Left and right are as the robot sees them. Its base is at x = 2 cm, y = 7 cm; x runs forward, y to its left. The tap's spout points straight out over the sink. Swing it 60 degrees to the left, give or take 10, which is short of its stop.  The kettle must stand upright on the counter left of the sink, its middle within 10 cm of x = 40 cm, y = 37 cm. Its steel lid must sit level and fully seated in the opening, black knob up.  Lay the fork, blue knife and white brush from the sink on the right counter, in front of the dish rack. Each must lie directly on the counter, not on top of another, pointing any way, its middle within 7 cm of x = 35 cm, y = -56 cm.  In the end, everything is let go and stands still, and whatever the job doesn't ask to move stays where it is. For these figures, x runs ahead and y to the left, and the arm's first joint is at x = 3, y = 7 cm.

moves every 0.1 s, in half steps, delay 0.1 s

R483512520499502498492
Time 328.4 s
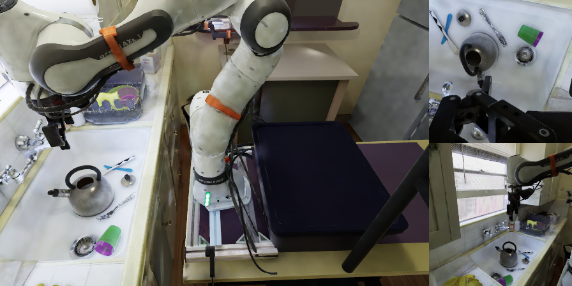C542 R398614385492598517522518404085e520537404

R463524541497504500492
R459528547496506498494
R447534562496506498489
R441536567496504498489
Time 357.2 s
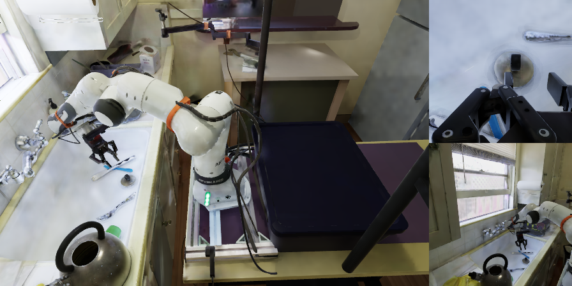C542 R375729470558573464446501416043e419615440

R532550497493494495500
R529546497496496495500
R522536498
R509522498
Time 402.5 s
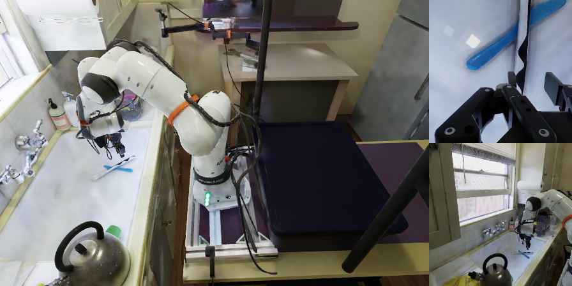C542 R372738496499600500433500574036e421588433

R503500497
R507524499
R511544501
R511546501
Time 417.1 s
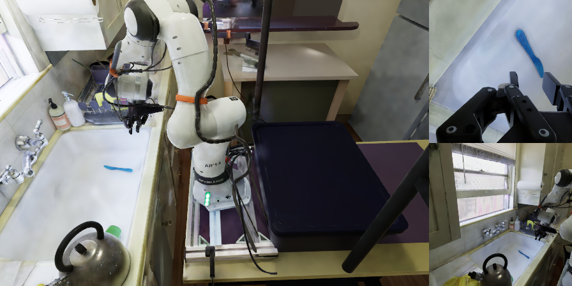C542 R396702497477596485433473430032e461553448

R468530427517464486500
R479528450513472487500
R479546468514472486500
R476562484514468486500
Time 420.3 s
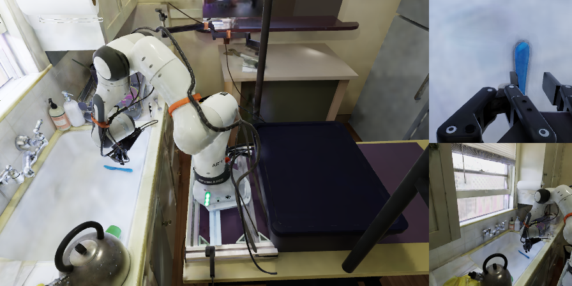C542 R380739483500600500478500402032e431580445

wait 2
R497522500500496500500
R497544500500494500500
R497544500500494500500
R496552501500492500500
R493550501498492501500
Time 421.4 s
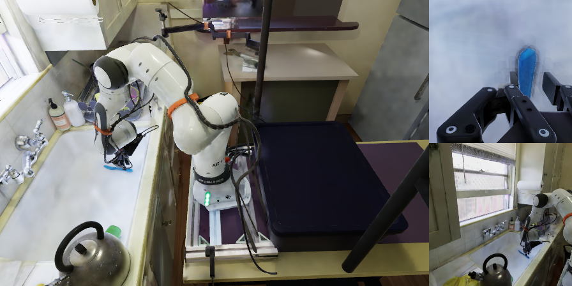C542 R381749483501600501480501402032e428588447

R494522499498494501500
R494522499498494501500
R494518499498494501500
R495518497498494501500
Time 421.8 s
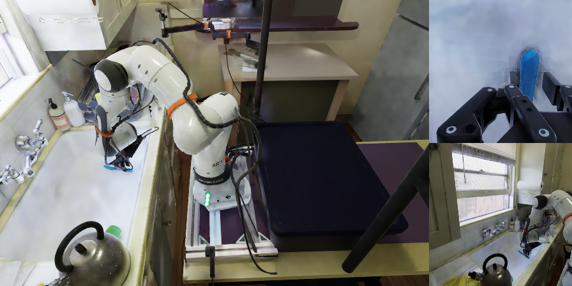C542 R380752484501600501480501402032e428591448

R495518497498494501500
R495514497498494501500
R496510498498494501500
R496506498498494501500
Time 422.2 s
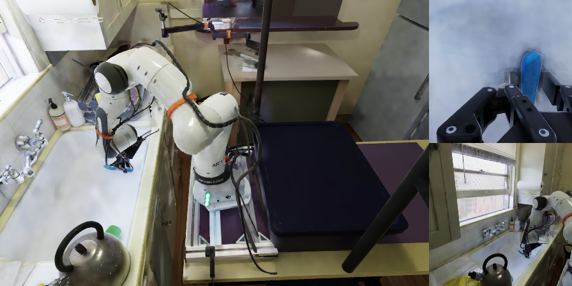C542 R380754484501600501480501402032e427593448

R496504498498494501500
R496502498498494501500
R496502498498494501500
R497502497
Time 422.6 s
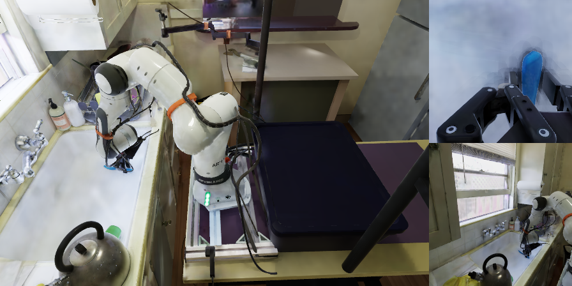C542 R380755484501600501481501402032e427594448

R497502497498498501468
R497500497498500501468
R499500498498500501471
R499500498498500501480
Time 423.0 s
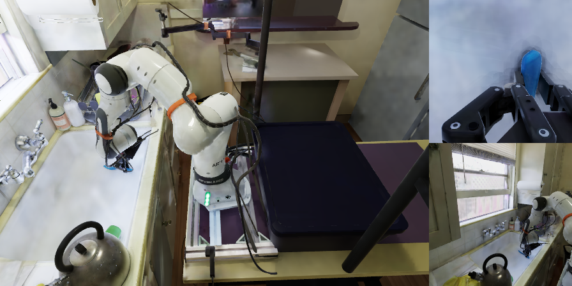C542 R380755484501600501483501401020e427594448

R502500499498500501480
R502500499498500501480
hold
hold
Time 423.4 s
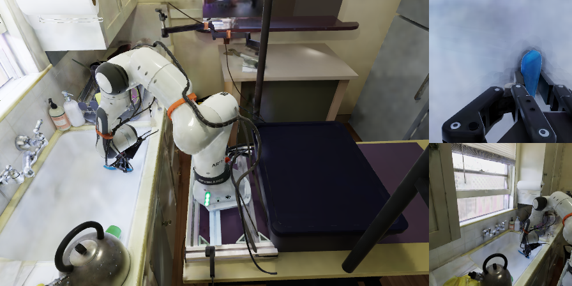C542 R380755483501600500483500401020e427594449

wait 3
R502468499
R502438499
R511402491498510501490
R521372485495518504490
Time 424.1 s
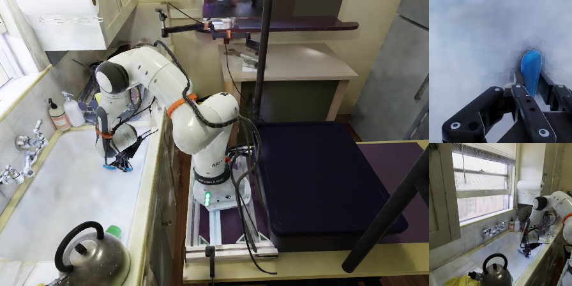C542 R379753484499600500483500401020e428592449

R540362470489532506490
R555364457486546509490
R567378450484554508490
R572394449482558510490
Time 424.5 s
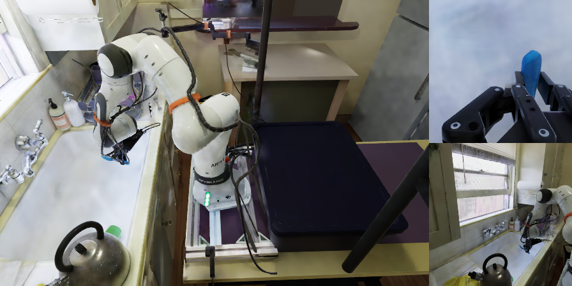C542 R380738483495600497471496404020e435579449

R570404453483558511490
R566412461483558511490
R565416472485558510490
R562418480485558510490
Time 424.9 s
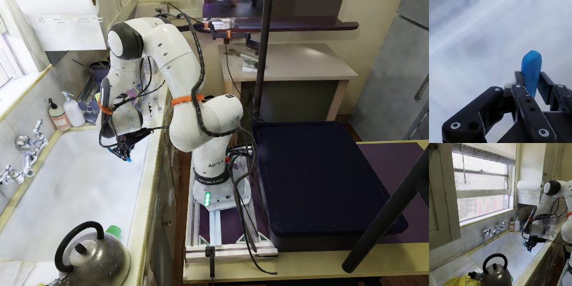C542 R388727478486599491448485416020e446567451

R559418487485558510490
R557420494485558510490
R555422501485560510490
R556424505485560510490
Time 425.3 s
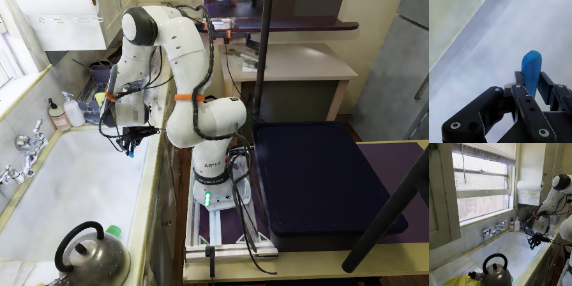C542 R394717478477597489429475434020e458560454

R554428512485558510490
R555430517485558510490
R556430534484556508490
R558430548484556508490
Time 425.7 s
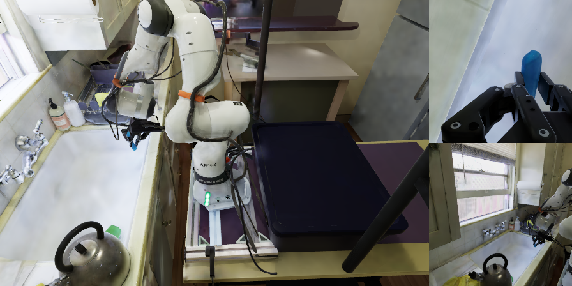C542 R400708483467594490416466457020e470554455

R553442560485544507490
R541454565487534506490
R532462570488524505490
R515472547490518503490
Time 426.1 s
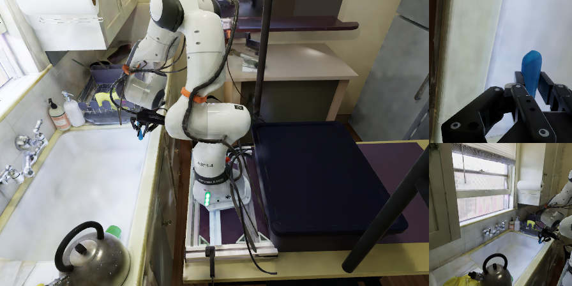C542 R407701494461592494411461476020e479551454

R509478555490512500490
R507484562492508499490
R508486576493506498490
R503490586493504498490
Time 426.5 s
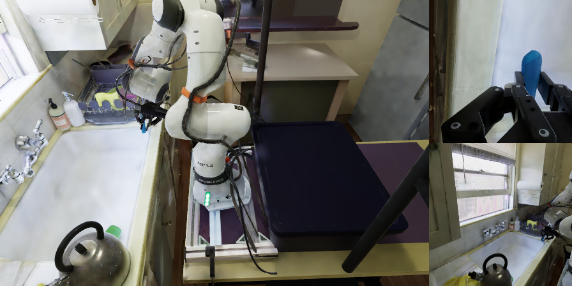C542 R409699504460591494411459480020e480551455

R496496589492504499490
R491502577492504499490
R484510578492504499490
R480514579492504499490
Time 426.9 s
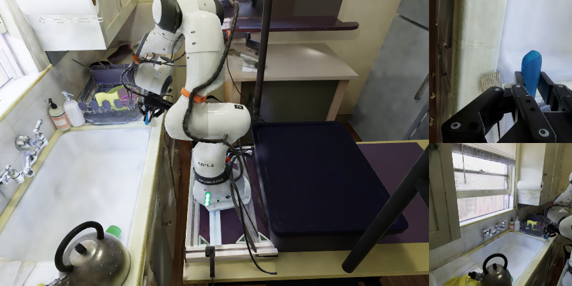C542 R410697518459591495411459480020e480553458

R480514561492504499490
R477518560492504499490
R478520555490502498490
R478520549492502496490
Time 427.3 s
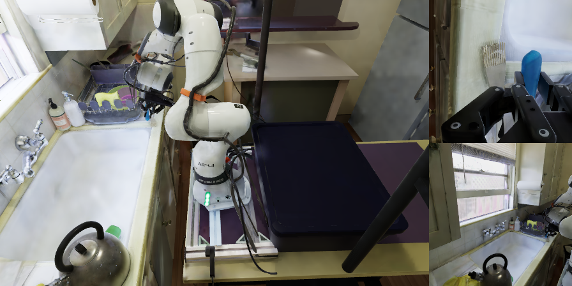C542 R409698529459591495411459481020e479558462

R477528535492502496490
R477532519492504496490
R478536508492504496490
R481530502492504496490
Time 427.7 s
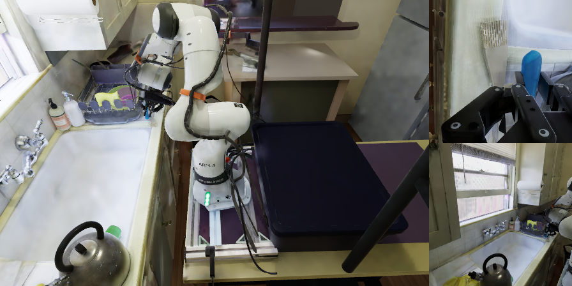C542 R406701534459591495411459481020e477562466

R486524501493502498490
R487520500495502497490
R489520499495502497490
R490520498496502495490
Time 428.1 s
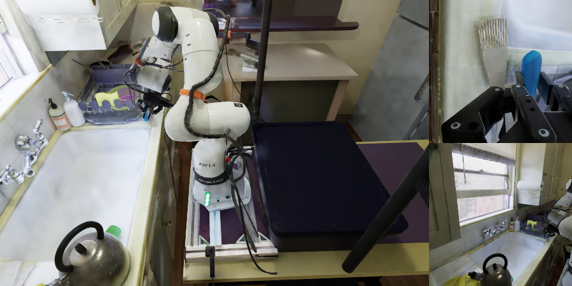C542 R404705535459591493411458481020e476566469

R489522496496504495490
R492518499496504495490
R493514501497504497490
R496508501497504497490
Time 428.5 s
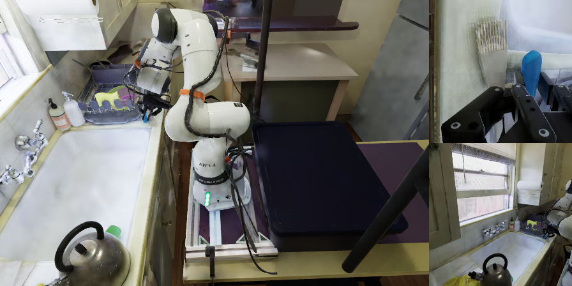C542 R403707534459591492411458481020e475567470

R497506503497504497490
R497504500
R497504500
hold
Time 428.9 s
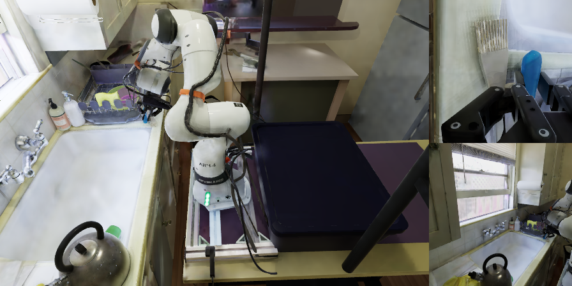C542 R403708534459591493411458482020e475568470

hold
hold
hold
hold
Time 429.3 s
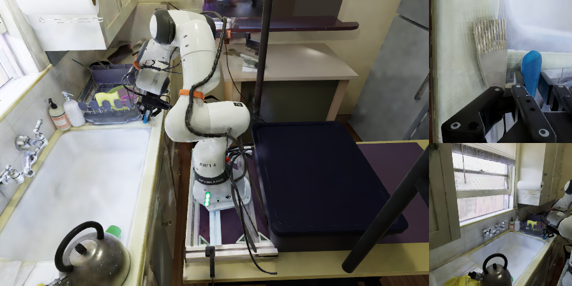C542 R402708534460591493410459483020e473568470

hold
hold
R502498499499500498514
R502498499500500500508
R502496499500500500508
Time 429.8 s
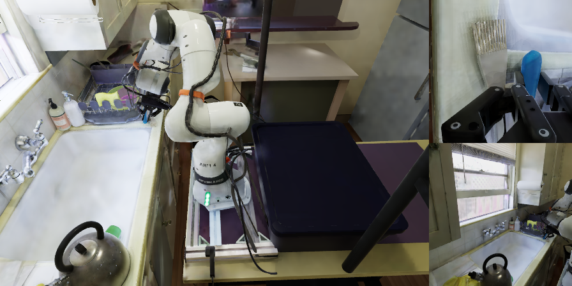C542 R402708534460591493410459484024e473568470

hold
R510476500
R520456502
R529436494509500495508
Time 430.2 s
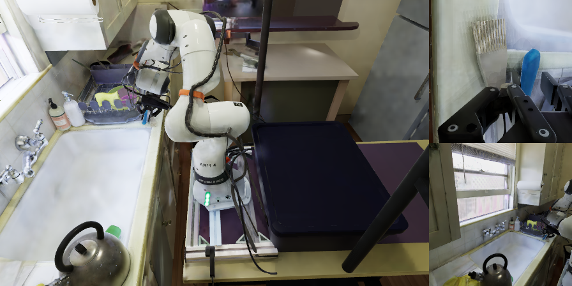C542 R403708534460591493410459484028e473567469

R538422487518500490508
R542426466530500483518
R543436451541502477512
R543446439547504472522
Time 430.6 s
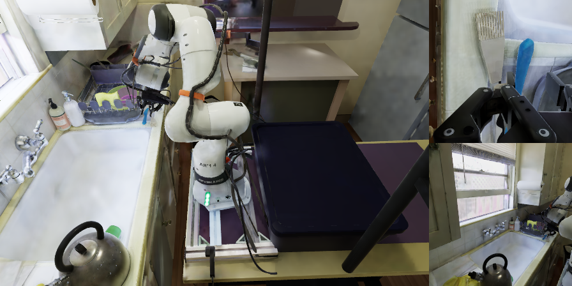C542 R405700536463593500409464480043e473561464

R542450434550504472514
R545450435550504472525
R546450439549502475517
R539456453537502482509
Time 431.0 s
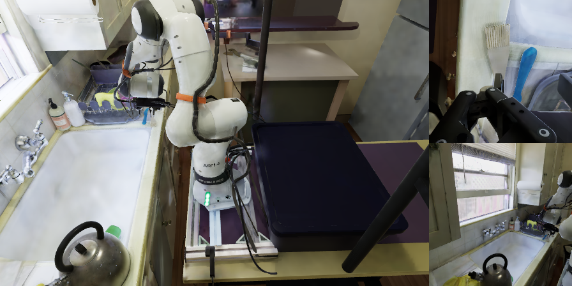C542 R408695529477595522405482475069e464554451

R534460456533502486512
R530466467525502490512
R534468469528502487509
R530472473524502491500
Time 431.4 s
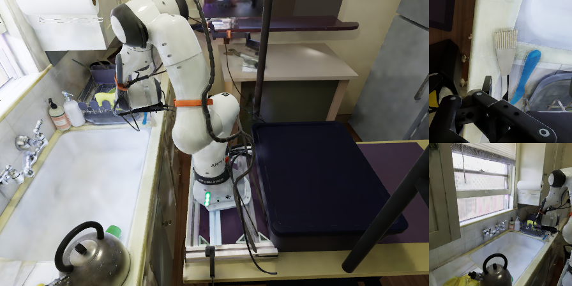C542 R411691525485592537404495474085e455550438

R525478477517502496500
R521488485512502498500
R525494495507502499500
R526496500
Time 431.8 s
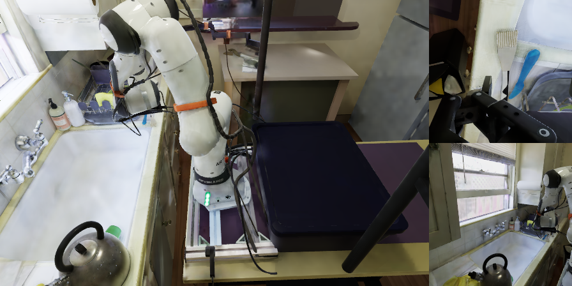C542 R411688522488589543404500473085e450550430

R522498498
R519498495
R516500494
R509500495
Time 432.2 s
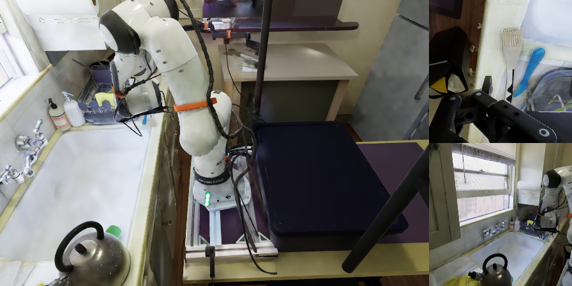C542 R413688522488589545403500475085e450550430

R503498497
hold
R496496498
R496498498
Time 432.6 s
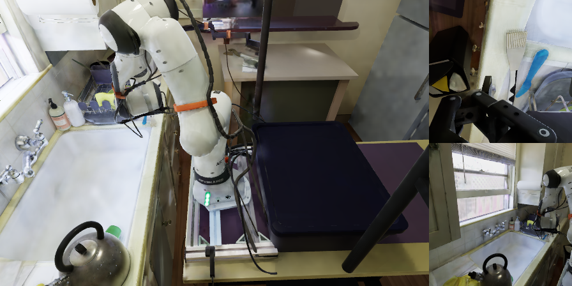C542 R414688522488588546403501474085e450550430

R496498498
hold
hold
hold
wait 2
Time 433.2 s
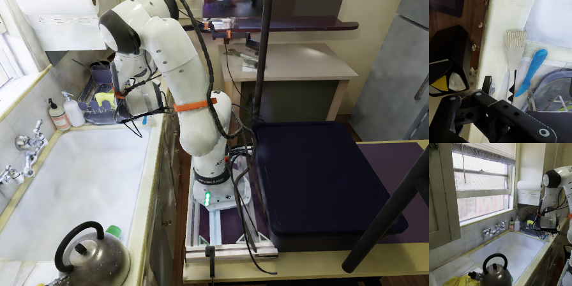C542 R414688522488588546403501474085e450550430

hold
hold
hold
hold
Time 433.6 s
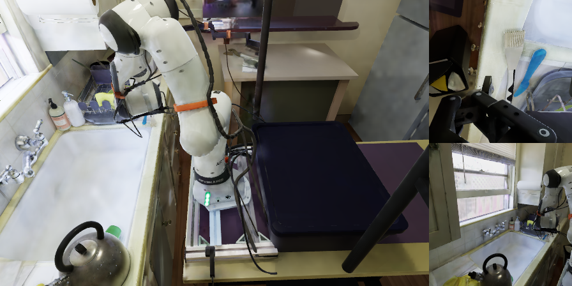C542 R414688521488588546404500474085e450550430

hold
hold
hold
hold
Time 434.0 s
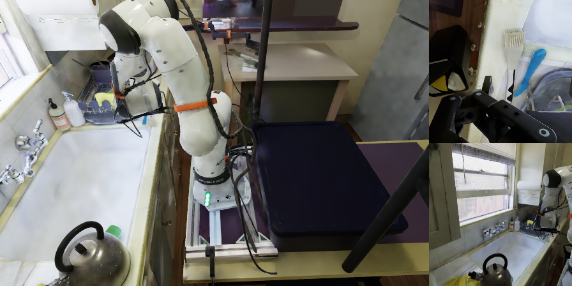C542 R414688522488588546404500474085e450550430

hold
hold
hold
hold
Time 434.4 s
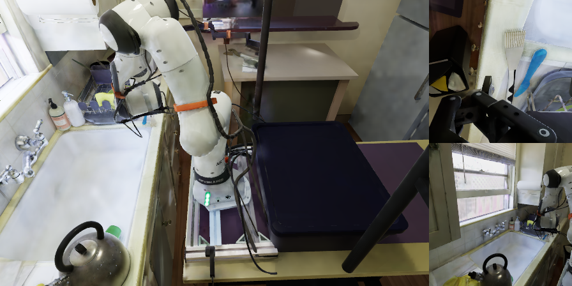C542 R414688522488588545403500474085e450550430

done
